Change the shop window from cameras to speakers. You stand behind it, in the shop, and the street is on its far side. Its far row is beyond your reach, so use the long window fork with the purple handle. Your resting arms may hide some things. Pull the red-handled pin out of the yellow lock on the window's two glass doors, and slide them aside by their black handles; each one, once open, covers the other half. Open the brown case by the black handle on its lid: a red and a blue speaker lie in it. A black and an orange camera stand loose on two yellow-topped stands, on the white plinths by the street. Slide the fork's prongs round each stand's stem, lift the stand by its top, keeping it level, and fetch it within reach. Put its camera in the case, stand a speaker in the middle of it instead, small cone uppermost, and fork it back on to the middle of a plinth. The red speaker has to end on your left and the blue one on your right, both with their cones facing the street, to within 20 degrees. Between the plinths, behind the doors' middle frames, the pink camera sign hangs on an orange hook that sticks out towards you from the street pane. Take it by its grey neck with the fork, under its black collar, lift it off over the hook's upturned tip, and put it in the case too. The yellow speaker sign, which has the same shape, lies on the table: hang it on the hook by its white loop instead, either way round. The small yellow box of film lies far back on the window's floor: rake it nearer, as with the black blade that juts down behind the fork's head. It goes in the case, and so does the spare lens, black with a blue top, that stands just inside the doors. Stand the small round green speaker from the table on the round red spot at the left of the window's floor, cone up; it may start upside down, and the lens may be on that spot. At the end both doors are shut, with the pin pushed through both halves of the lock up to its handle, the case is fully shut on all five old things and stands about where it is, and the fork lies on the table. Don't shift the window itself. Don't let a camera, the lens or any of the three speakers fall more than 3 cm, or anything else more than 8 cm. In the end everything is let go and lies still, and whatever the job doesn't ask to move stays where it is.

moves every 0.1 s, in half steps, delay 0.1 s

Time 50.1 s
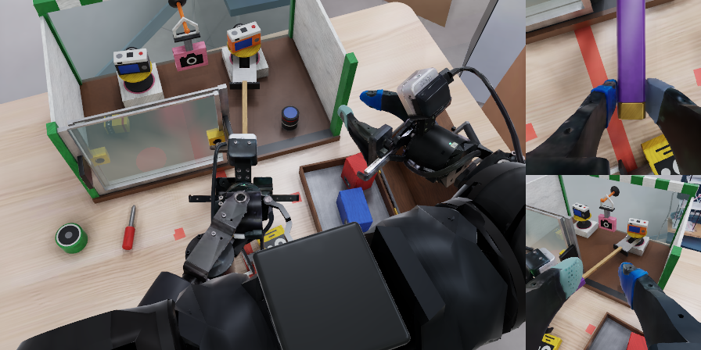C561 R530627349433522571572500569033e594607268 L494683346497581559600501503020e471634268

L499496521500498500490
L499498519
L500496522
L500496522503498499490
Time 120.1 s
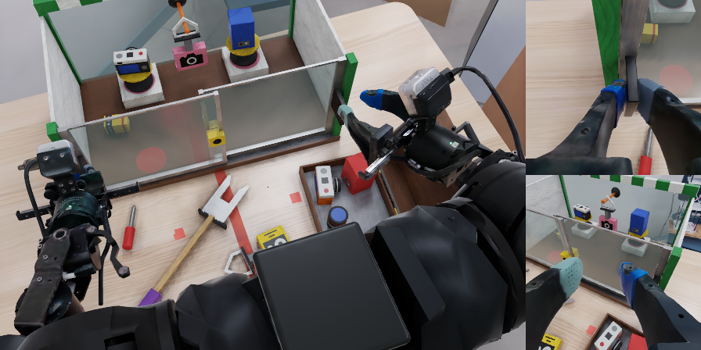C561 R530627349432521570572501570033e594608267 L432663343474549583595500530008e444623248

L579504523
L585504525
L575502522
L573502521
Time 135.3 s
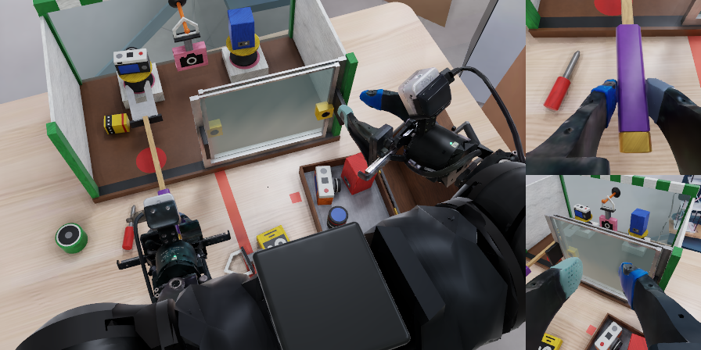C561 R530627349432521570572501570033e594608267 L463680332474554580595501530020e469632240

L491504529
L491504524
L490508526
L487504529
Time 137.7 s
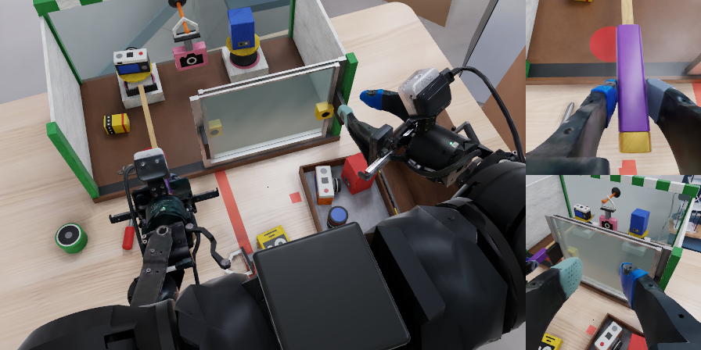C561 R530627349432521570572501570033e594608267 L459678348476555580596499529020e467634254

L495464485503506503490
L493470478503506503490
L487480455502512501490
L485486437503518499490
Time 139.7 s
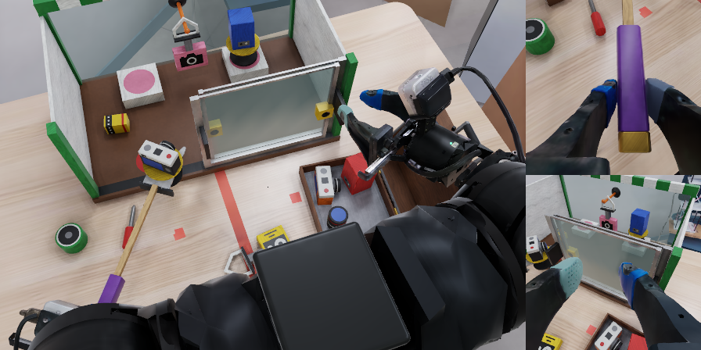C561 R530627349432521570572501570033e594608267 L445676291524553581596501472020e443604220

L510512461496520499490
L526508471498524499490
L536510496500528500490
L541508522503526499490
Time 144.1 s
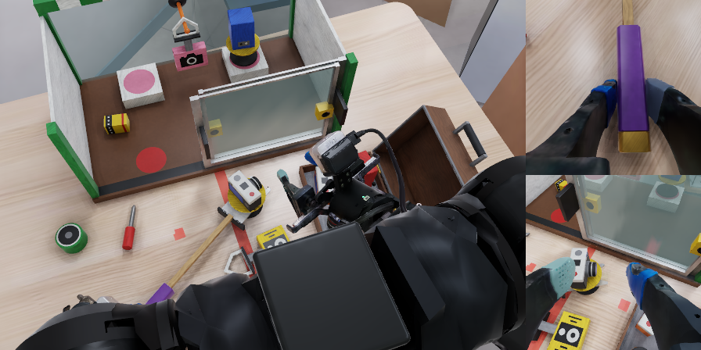C561 R511655340439541568575500566045e581621267 L458692296551554567580500440020e443617235

R469536491494502498500
R472530494496502499500
R474534497495502496500
R470532493494502498500
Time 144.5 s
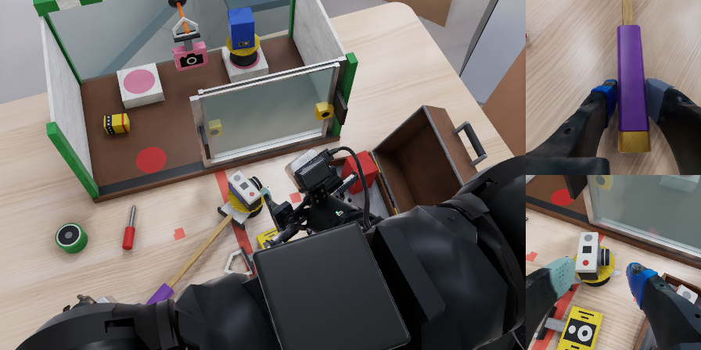C561 R506664337442547567576501565045e575625268 L458692296551554567580500440020e443617235

R477524498
R485514499
R489512500498502499500
R489512502
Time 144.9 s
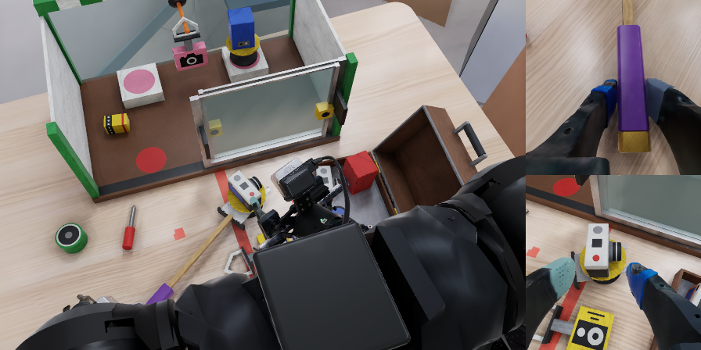C561 R502668336443549566576501564045e571627268 L458692296551554567580500440020e443617235

R487512501
R489512502501500498500
R489512502
R489512502498502499500
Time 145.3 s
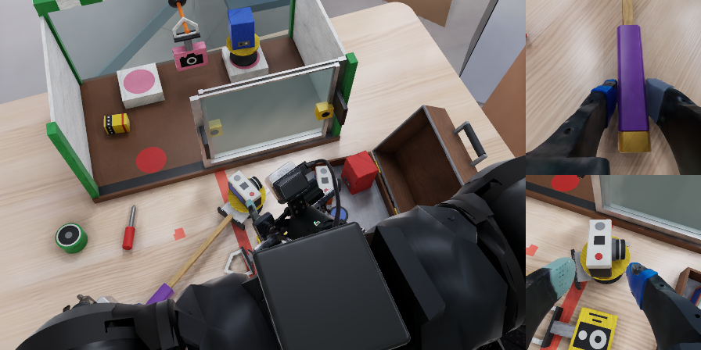C561 R501671336444550566577501564045e569628269 L458692296551554567580500440020e443617235

R489510500
R491504501
R496502500
hold
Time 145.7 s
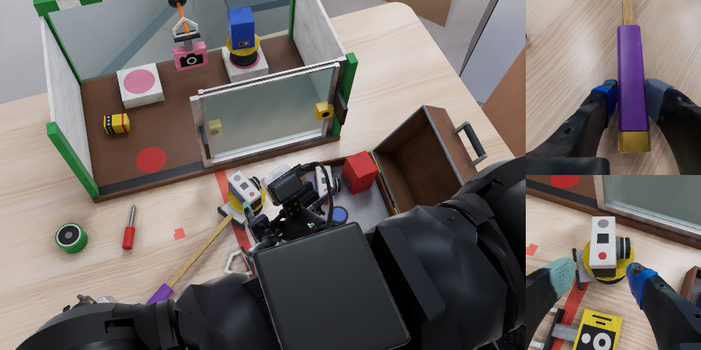C561 R499673336445551566577501563045e567629269 L458692296551554567580500440020e443617235

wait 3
R493508508502498501500
R489514511504496501500
R489516513
R490512509502496501500
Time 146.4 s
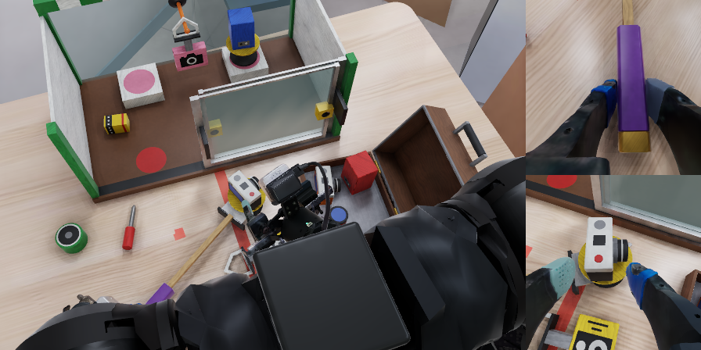C561 R499675338445550567577500564045e566630270 L458692296551554567580500440020e443617235

R491510507
R493510506
R492512505
R492512505
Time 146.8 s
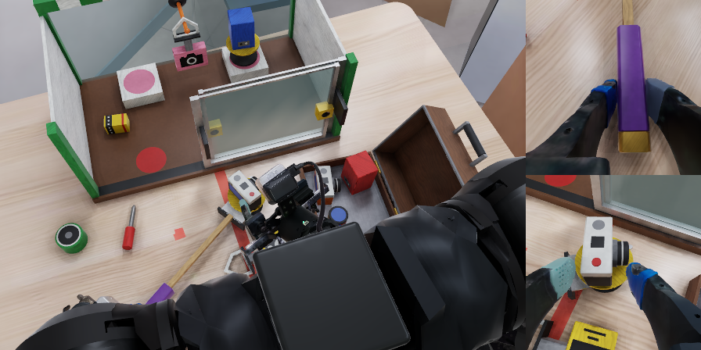C561 R498677340444549567576499565045e564630272 L458692296551554567580500440020e443617235

R492508505
R495504502
R496500500
R496500499498498499469
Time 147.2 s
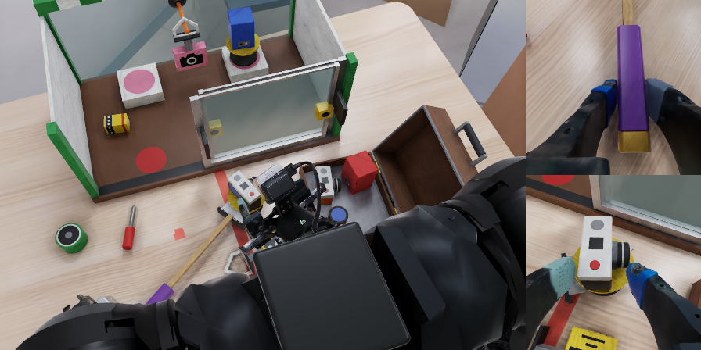C561 R497679341444549567576499565045e563631273 L458692296551554567580500440020e443617235

R496500499498498499469
R498498499499498502482
R498500499499500502489
R500500500500500500489
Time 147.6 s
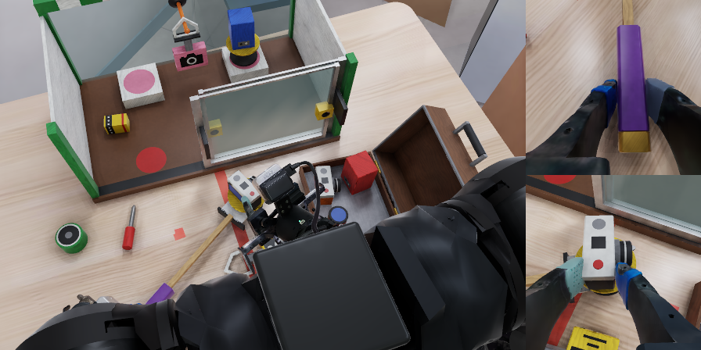C561 R497679340443549566576499565026e563631274 L458692296551554567580500440020e443617235

R502498501500500500489
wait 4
R500482500
R500462500
R514460497502502501490
R529472492502504501490
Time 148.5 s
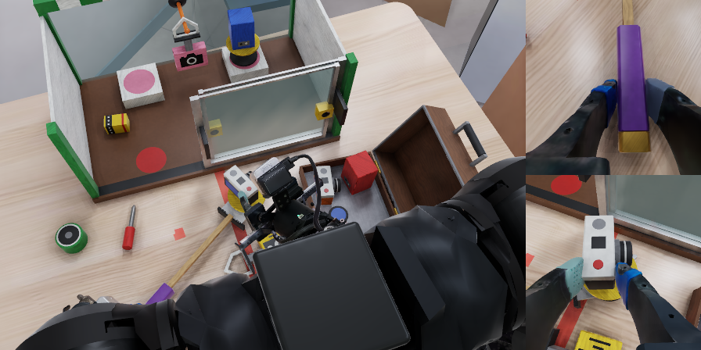C561 R496674340442548566575500566026e564630273 L458692296551554567580500440020e443617235

R556486487499510497490
R573490482499514497490
R564498483499512497490
R563502479497510497490
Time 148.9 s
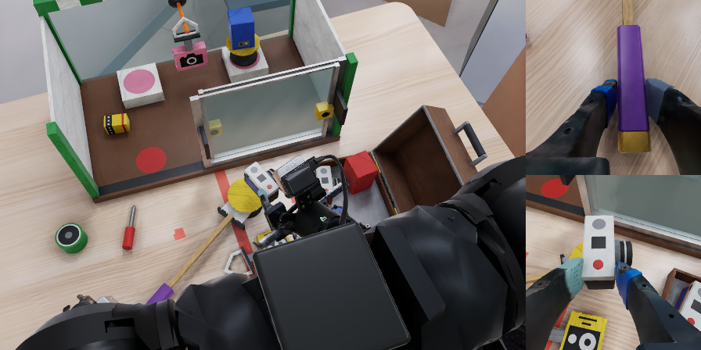C561 R505670338447548570580500561026e571627268 L458692296551554567580500440020e443617235

R572500480499512497490
R580500481500514496490
R579506476497514497490
R579504478499514497490
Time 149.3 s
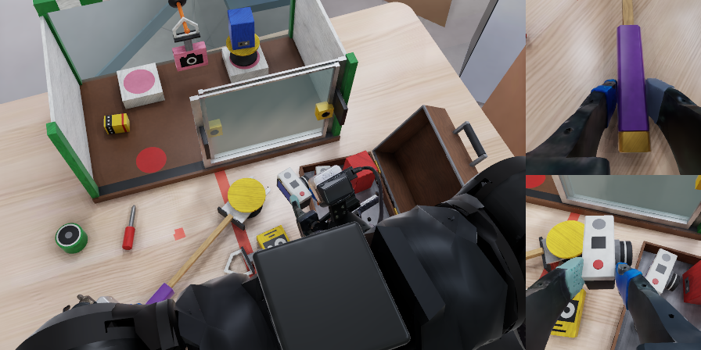C561 R518669335453549574585501553026e577621262 L458692296551554567580500440020e443617235

R581506479498514495490
R582508481497516497490
R581508483499516497490
R579510483499514497490
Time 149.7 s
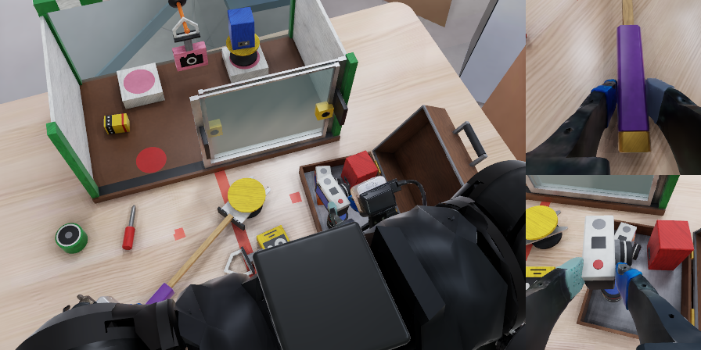C561 R533669333462549579590501543026e582615257 L458692296551554567580500440020e443617235

R575520488497514497490
R567526493497514497490
R544520497499510497490
R528520500499508497490
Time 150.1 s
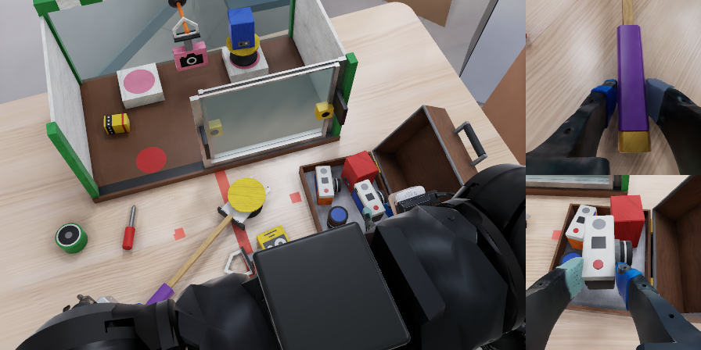C561 R546672331471549582594500534026e584611254 L458692296551554567580500440020e443617235

R520524503500508500490
R515528506500508500490
R508526507500508500490
R504522506502506501490
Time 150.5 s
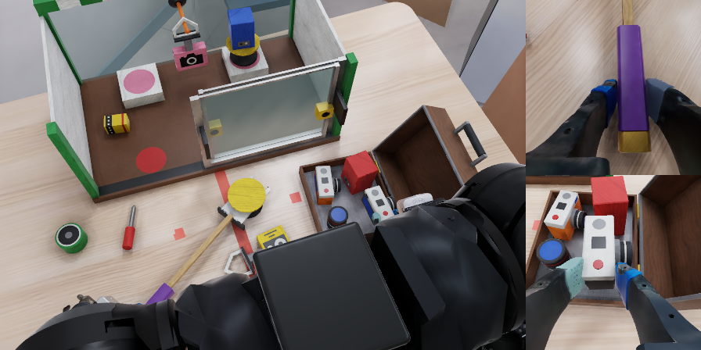C561 R550677331475551583596499529026e582613255 L458692296551554567580500440020e443617235

R502512505
R499512502
R497514501499502502490
R498516499
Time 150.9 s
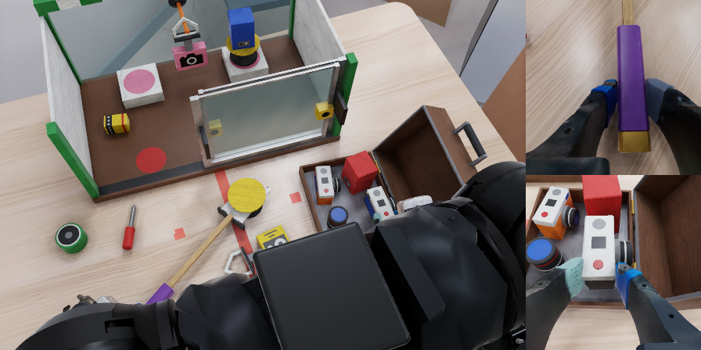C561 R551680332477550584596499527026e581615255 L458692296551554567580500440020e443617235

R496516500
R497514501499502502490
R497508501
R497504501
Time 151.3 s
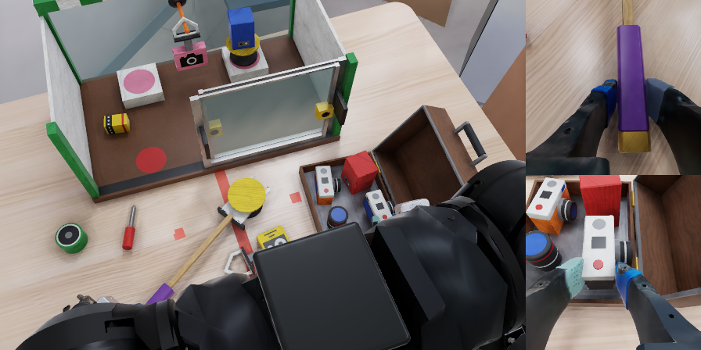C561 R551682332478550584597500525026e579616256 L458692296551554567580500440020e443617235

hold
hold
hold
hold
hold
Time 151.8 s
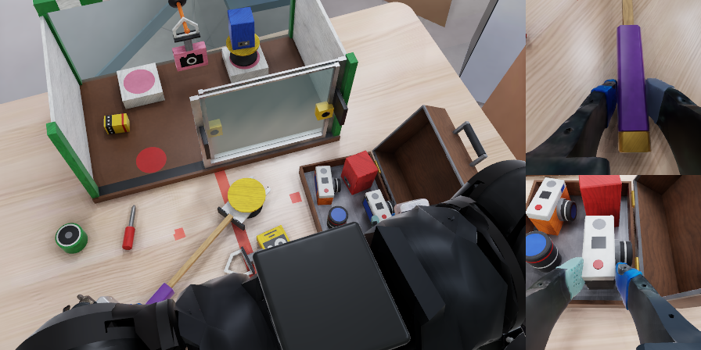C561 R551683332478550584597500525026e579617256 L458692296551554567580500440020e443617235

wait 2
R498508499502502501490
R498514499504504501490
R498516499504504501490
R500510500
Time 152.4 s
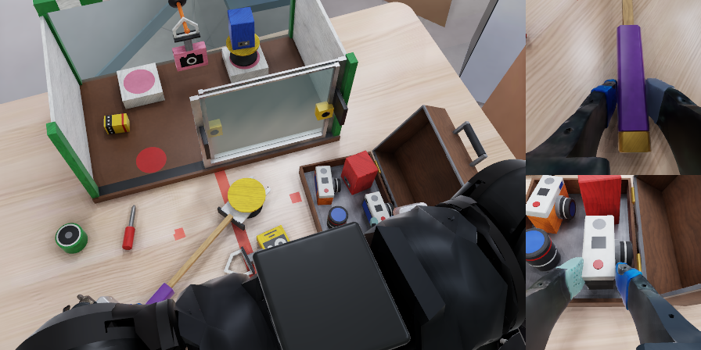C561 R551684332479549585597500523026e578618256 L458692296551554567580500440020e443617235

R500510500
R499512502
R497516501
R499510502
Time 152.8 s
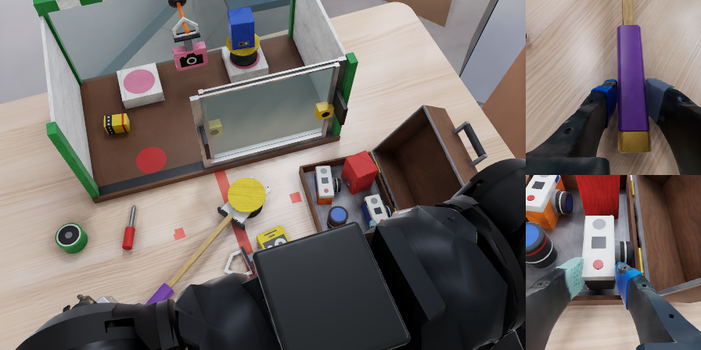C561 R551687332480548585597501522026e576619257 L458692296551554567580500440020e443617235

R499504502
hold
hold
hold
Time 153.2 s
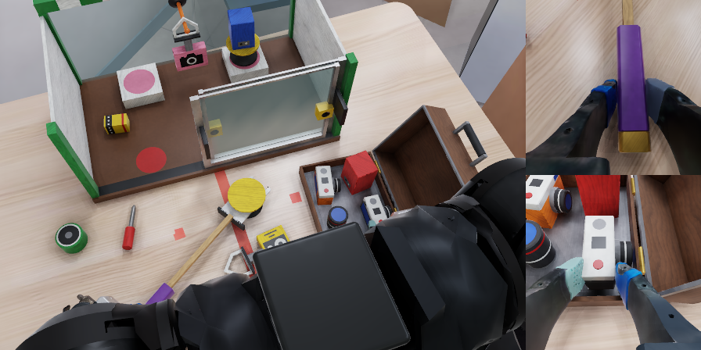C561 R551688332480548586597501522026e576620258 L458692296551554567580500440020e443617235

R501500498500500500515
R501500498500500500515
R501502498500500500511
hold
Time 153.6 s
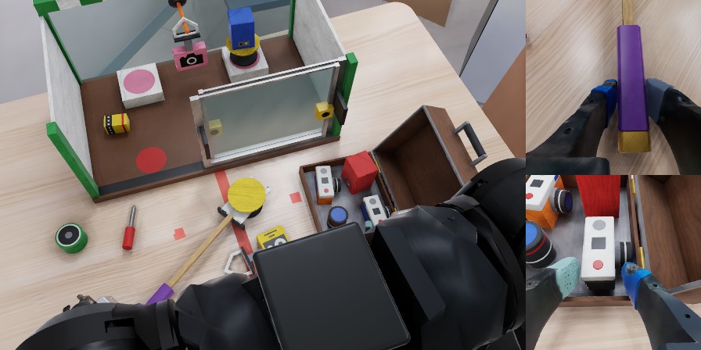C561 R551688332480548586597501522038e576620258 L458692296551554567580500440020e443617235

hold
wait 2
R502480490
R507462477
R507462477496500499500
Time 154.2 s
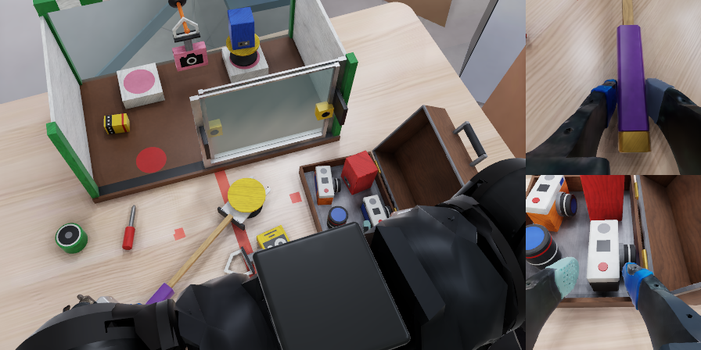C561 R550685331478547586597503523039e576619257 L458692296551554567580500440020e443617235

R508472484491500495500
R499472502489496494500
R495472513486494493500
R491466531478492490500
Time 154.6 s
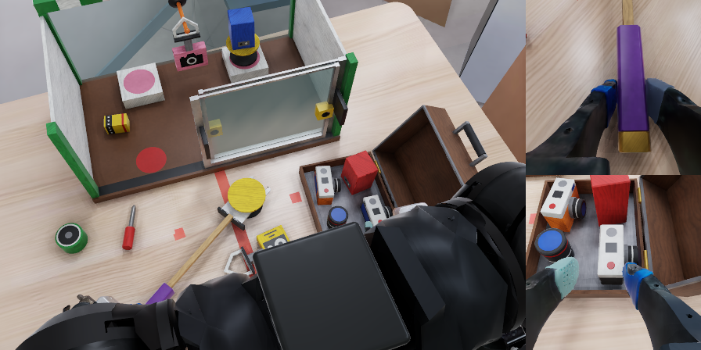C561 R549680329478553582597502524039e580614254 L458692296551554567580500440020e443617235

R484462543473490488500
R480460559474488488521
R479460569476488489521
R485466574478488490511
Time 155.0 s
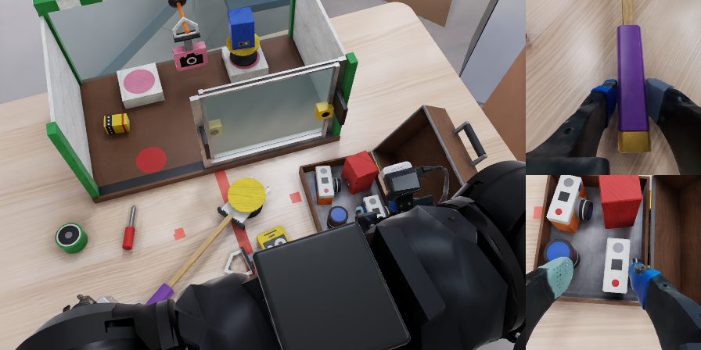C561 R546676335479573565595500531054e585615261 L458692296551554567580500440020e443617235

R490472571484490492500
R497478559491492495500
R500488547493494495500
R502498535491496496500
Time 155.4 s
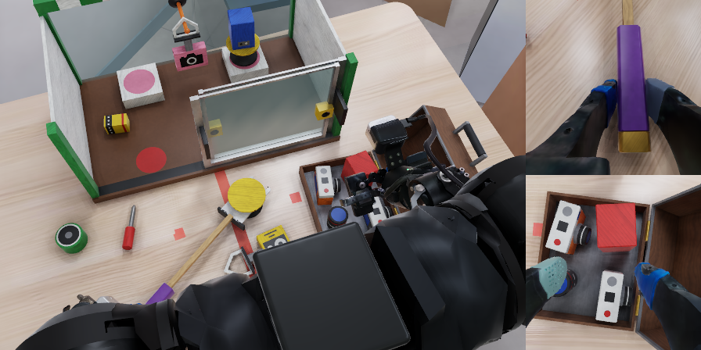C561 R545672345479582553593500537059e586619274 L458692296551554567580500440020e443617235

R501498532493496497500
R500498522496496499500
R502500518496498499500
R502508511
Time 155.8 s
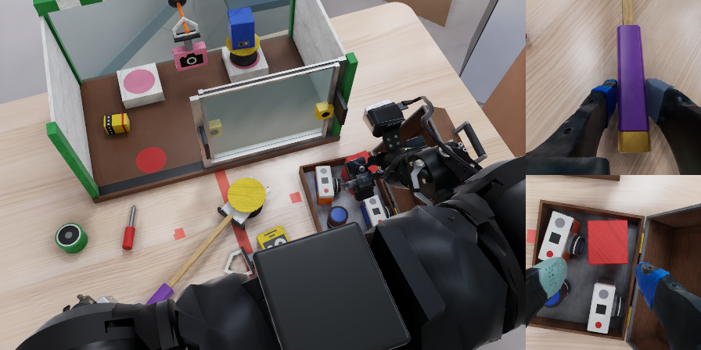C561 R545672350479585549592500539059e586620281 L458691296551554567580500440020e443617235

R501508513496498499500
R500510513494496498500
R501508513
R501502509
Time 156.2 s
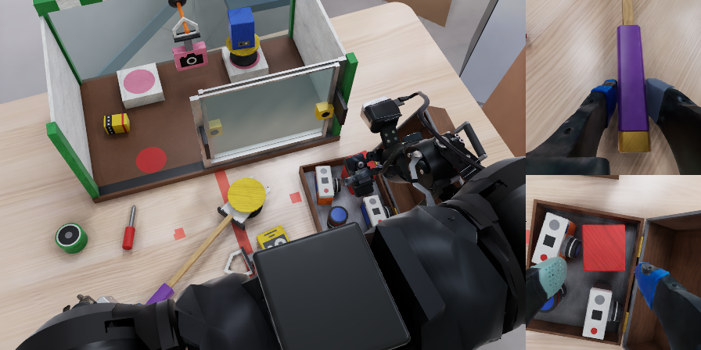C561 R545674352479586546591500540059e585621283 L458691296551554567580500440020e443617235

hold
hold
hold
R499516504
R497530507500498500500
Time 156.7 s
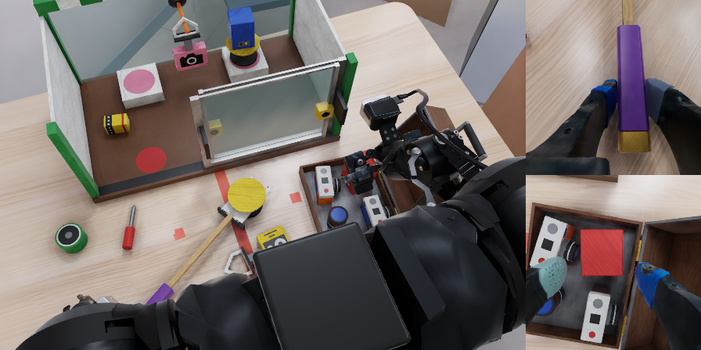C561 R545675353479587546591500541059e584621284 L458691296551554567580500440020e443617235

R495530509
R493524506
R493518506
R496516505
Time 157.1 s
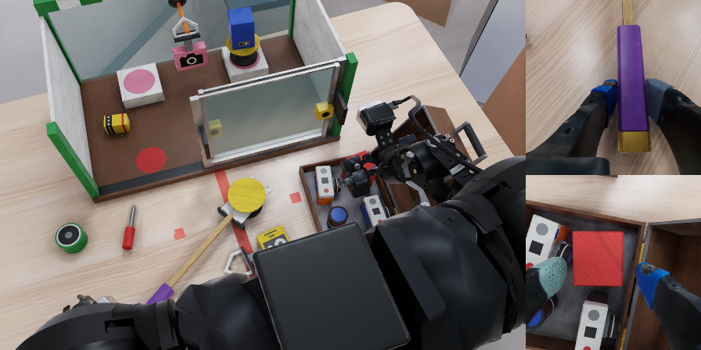C561 R545680354479587545591500541059e583622286 L458691296551554567580500440020e443617235

R496514505
R496514505
R494514504
R495512502
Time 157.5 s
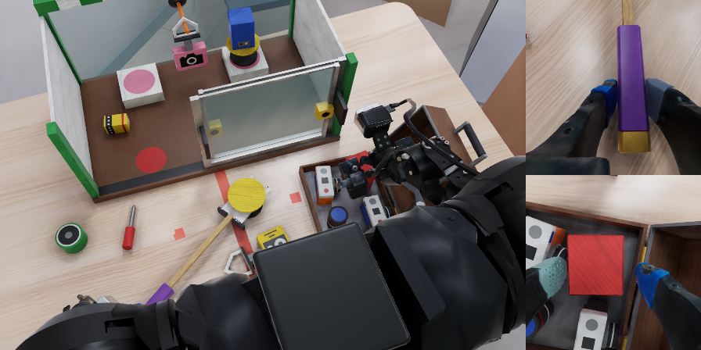C561 R544683355479587545591500541059e581623287 L458691296551554567580500440020e443617235

R496506500
hold
R497500501499498502468
R499500502500498500468
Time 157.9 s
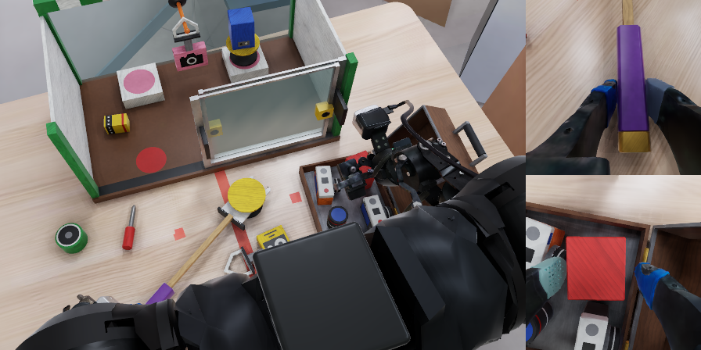C561 R544684355479587545591501542053e581624287 L458691296551554567580500440020e443617235

R501500503500500500482
R500500500500500500490
R500500500500500500490
R500500500500500500490
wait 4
R500480500
R500458500
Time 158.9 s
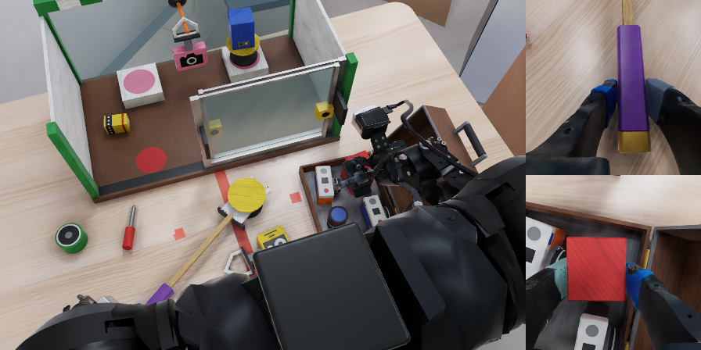C561 R543684355478587544591501543039e581624287 L458691296551554567580500440020e443617235

R501450503
R507456505503498499490
R502458501501496498490
R497456501501494498490
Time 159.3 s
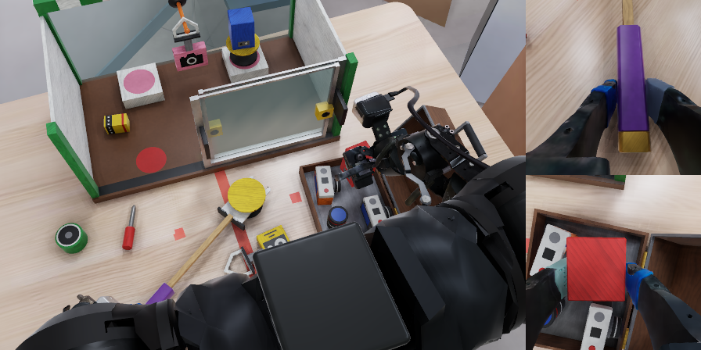C561 R543675355477587544590501544039e583622287 L458691296551554567580500440020e443617235

R482458497503490499490
R470462495503488499490
R448472489503484499490
R433480490502480501490
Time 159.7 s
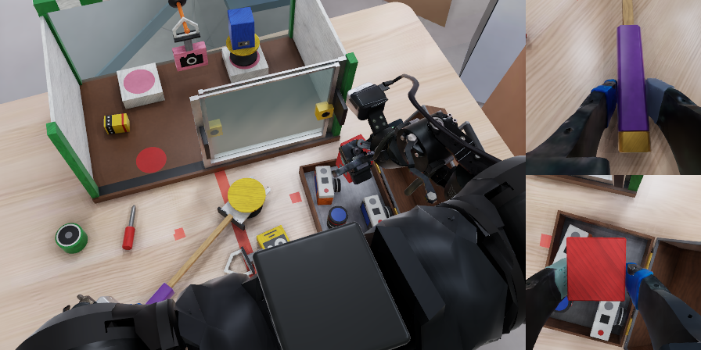C561 R539669354475587542586500550039e584621289 L458691296551554567580500440020e443617235

R431484489501482503490
R427488490503482503490
R421492488501480503490
R420492485501480503490
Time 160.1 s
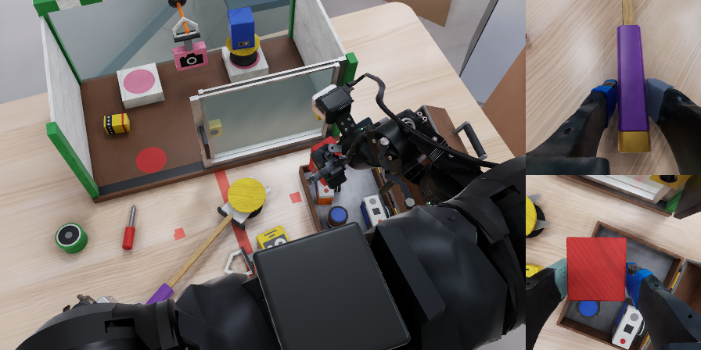C561 R526667351470587539579500561039e580623292 L458691296551554567580500440020e443617235

R448492496501488503490
R449496494501488503490
R438500488500486500490
R422498481499482502490
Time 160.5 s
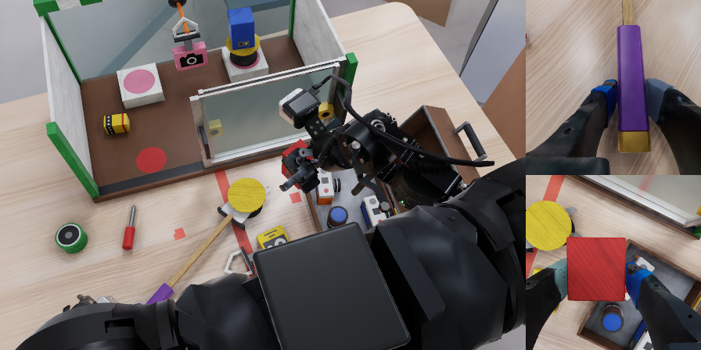C561 R515667349466587536573500569039e574626296 L458691296551554567580500440020e443617235

R445496492501488503490
R455498494501488503490
R458504493500488500490
R456502492499490502490
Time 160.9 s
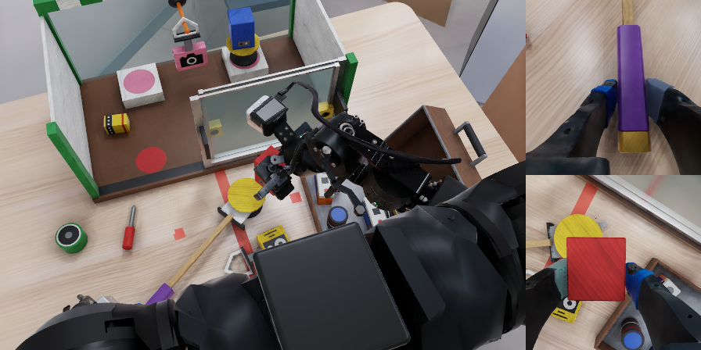C561 R504667346462587532566500575039e568628298 L458691296551554567580500440020e443617235

R462500494501492503490
R470500495502492501490
R482500496
R487504500
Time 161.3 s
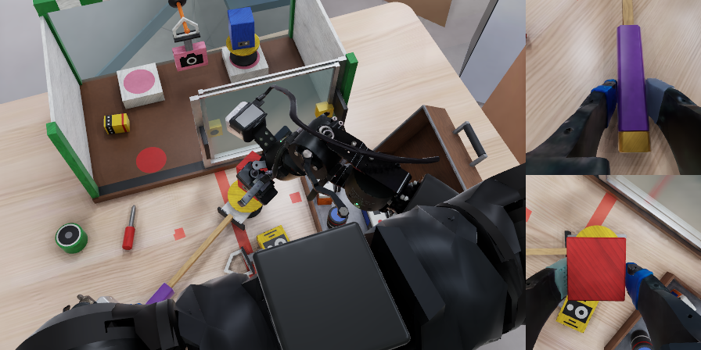C561 R498668344460587530562501579039e564629299 L458691296551554567580500440020e443617235

R487508500500498500490
R486508497
R485506499500496500490
R486508497
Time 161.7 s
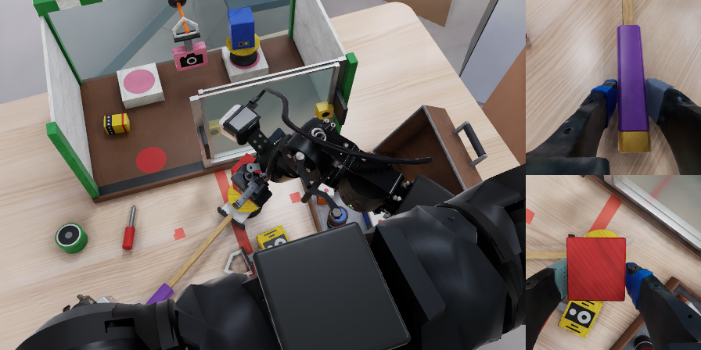C561 R496669344460587529561501580039e562629300 L458691296551554567580500440020e443617235

R485506499501496503490
R492502499
hold
hold
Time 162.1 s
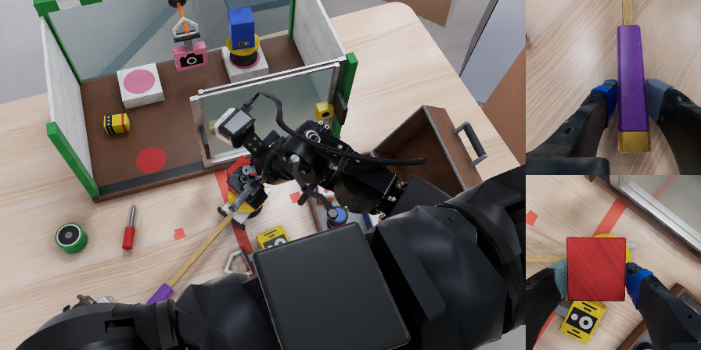C561 R494670344459586529559501581039e561629300 L458691296551554567580500440020e443617235

hold
R500508500
R500516500
R503520499
R501514498
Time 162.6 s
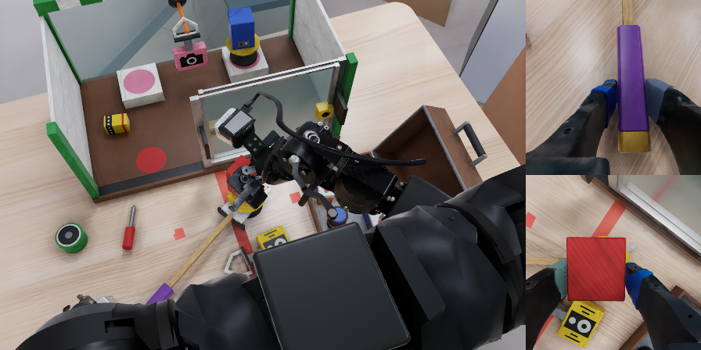C561 R494672345458586530559501581039e561629300 L458691296551554567580500440020e443617235

R501514496
R500516496
R501520496
R501514496
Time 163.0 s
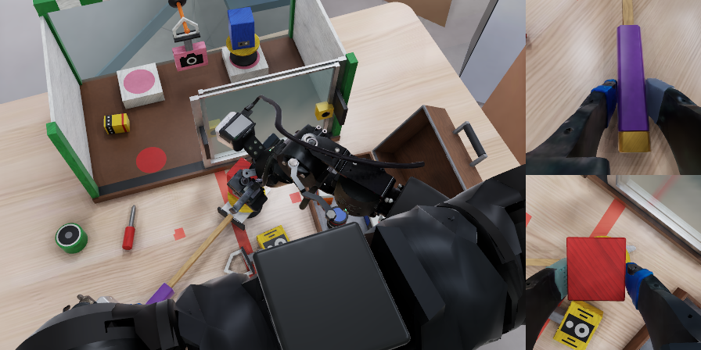C561 R494674345458586530559501581039e561629299 L458691296551554567580500440020e443617235

R501506496
hold
hold
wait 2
R499502497500500500516
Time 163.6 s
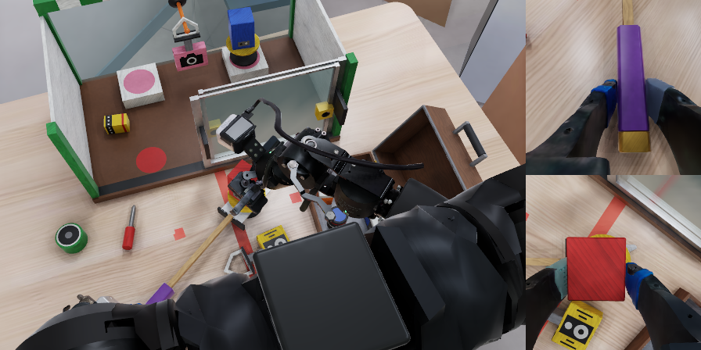C561 R494675345459586530559501581039e561630299 L458691296551554567580500440020e443617235

R500502500500500500516
R500500500500500500511
hold
hold
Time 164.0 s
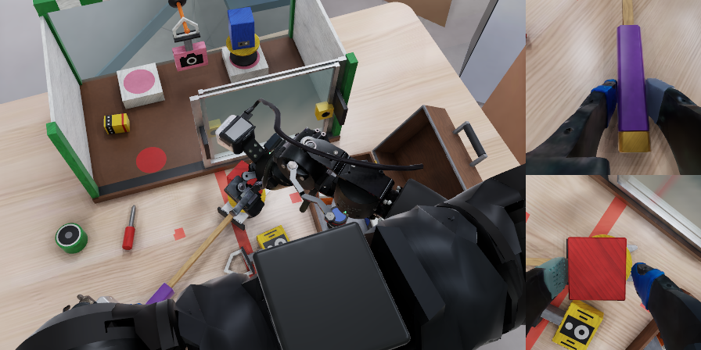C561 R494675345458586530559501581053e561630299 L458691296551554567580500440020e443617235

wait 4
R506478496
R512454492
R515448495
R519456501505502504500
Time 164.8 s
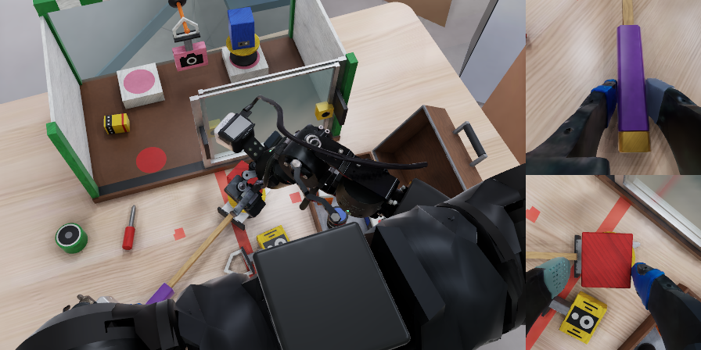C561 R494670343458586529557501582053e562629299 L458691296551554567580500440020e442617235

R525460503507504509500 L500488500
R529462502510504512500 L500478500
R542456507515506516500 L503470497
R551448506518508520500 L501466496
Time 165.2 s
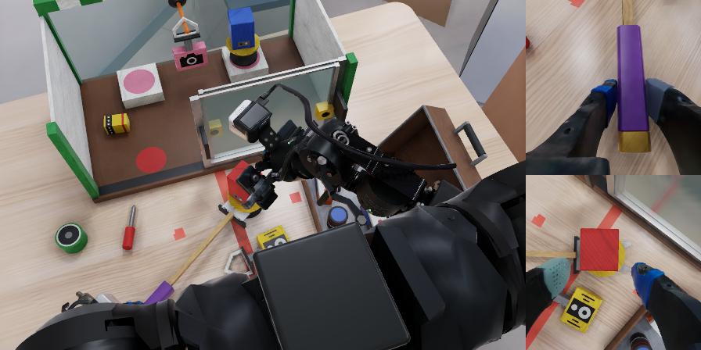C561 R498661343452580535559500581053e569628297 L458689296551554567579500439020e441615234

R544466503512506513500 L501472498e481474495
R544470502512504513500 L496474492503498499490e481472493
R549456506518506522500 L493476478500496500490
R542468503514506514500 L499480480
